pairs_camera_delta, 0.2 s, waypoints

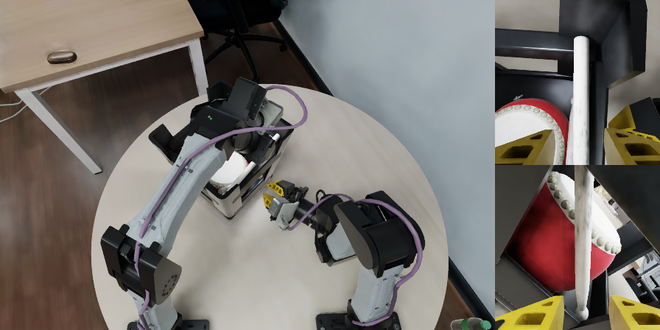R 59 70 859, -82 -45 36, 33 -88 -34, 27. L 27 -47 757, 33 6 94, 81 50 -32, 30. Camera 889, -2 -50 -87

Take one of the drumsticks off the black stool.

R: grip=-1 | L: position x=+0 y=+1 z=+0 rotation rx=+0.1 ry=+0.2 rz=+0.1 grip=-2
